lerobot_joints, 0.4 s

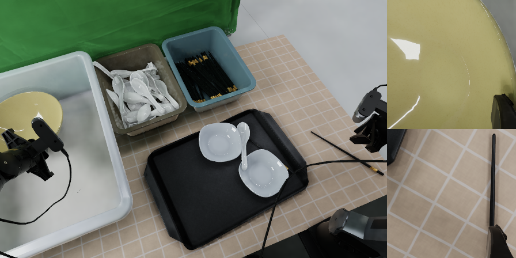R joints -58 86 -51 18 60 -93, 192 -473 102, 23 12 -97, 50 -87 1, 23. L joints 7 107 -65 -15 17 90, 463 329 87, 60 -1 -80, -76 -32 -57, 7. Camera 85 38 676, 44 -16 -89, -35 -94 0
{"right_j1.pos": -58.4, "right_j2.pos": 85.8, "right_j3.pos": -51.3, "right_j4.pos": 17.6, "right_j5.pos": 60.4, "right_j6.pos": -93.3, "right_grip.pos": 23, "left_j1.pos": 7.2, "left_j2.pos": 106.8, "left_j3.pos": -64.9, "left_j4.pos": -14.6, "left_j5.pos": 17.1, "left_j6.pos": 90.3, "left_grip.pos": 7}

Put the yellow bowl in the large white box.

{"right_j1.pos": -59.0, "right_j2.pos": 87.6, "right_j3.pos": -53.1, "right_j4.pos": 17.6, "right_j5.pos": 61.4, "right_j6.pos": -94.5, "right_grip.pos": 24, "left_j1.pos": 7.3, "left_j2.pos": 107.1, "left_j3.pos": -64.2, "left_j4.pos": -15.6, "left_j5.pos": 16.1, "left_j6.pos": 90.6, "left_grip.pos": 32}
